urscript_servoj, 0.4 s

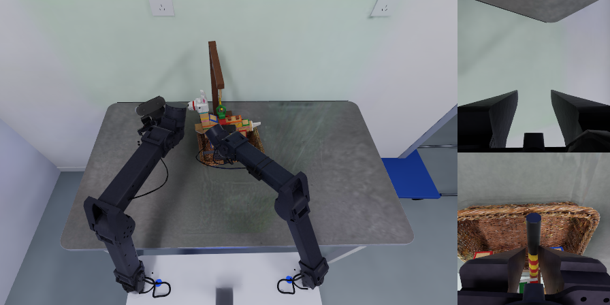R joints 38 131 120 -54 20 28, 461 -9 129, 51 4 -86, -9 100 -1, 14. L joints -23 104 103 -30 -52 -27, 507 238 317, 78 52 -34, -55 83 1, 37. Camera -92 -8 955, 56 -2 -83, -3 -100 1
servoj([0.6633, 2.2933, 2.0927, -0.9341, 0.3541, 0.4852]) # right
rq_move(214) # right
servoj([-0.4060, 1.8156, 1.7998, -0.5193, -0.9000, -0.4652]) # left
rq_move(146) # left

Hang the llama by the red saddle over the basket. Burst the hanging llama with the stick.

servoj([0.2520, 1.9620, 1.6099, -0.6919, 0.1438, 0.1045]) # right
rq_move(255) # right
rq_move(144) # left
